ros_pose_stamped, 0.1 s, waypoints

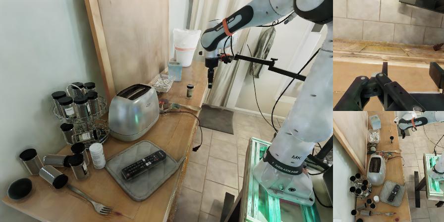R 396 -335 404, -15 0 -99, -23 97 3, 65. Camera 236 610 795, 36 -76 -54, -89 -45 5
pose: {position: {x: 0.3956, y: -0.3345, z: 0.4037}, orientation: {x: 0.116, y: -0.991, z: -0.007, w: 0.073}}
gripper: {position: 0.0646}

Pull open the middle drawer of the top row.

pose: {position: {x: 0.3710, y: -0.3326, z: 0.3902}, orientation: {x: 0.113, y: -0.993, z: -0.029, w: -0.013}}
gripper: {position: 0.0644}
